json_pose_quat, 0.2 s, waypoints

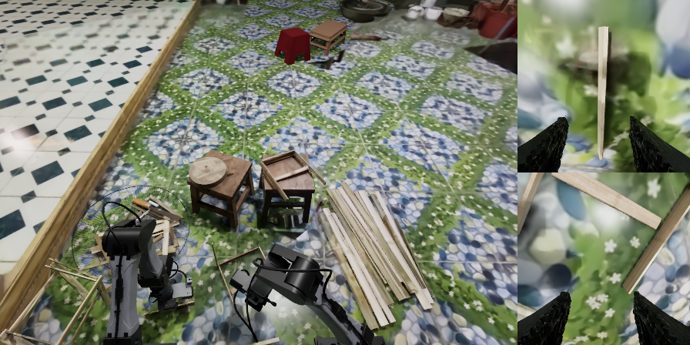R 218 -53 125, 26 -8 -96, 79 -55 26, 58. L 215 303 76, -2 -3 -100, -97 -24 3, 57. Camera -86 -13 1187, 67 -4 -74, -3 -100 2
{"right": {"position": [0.218, -0.053, 0.125], "rotation": [0.097, 0.875, 0.464, 0.096], "gripper": 0.058}, "left": {"position": [0.215, 0.303, 0.076], "rotation": [0.020, 0.787, -0.616, 0.002], "gripper": 0.057}}

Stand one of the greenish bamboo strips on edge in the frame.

{"right": {"gripper": 0.059}, "left": {"position": [0.206, 0.313, 0.064], "rotation": [-0.001, 0.781, -0.625, -0.004], "gripper": 0.058}}
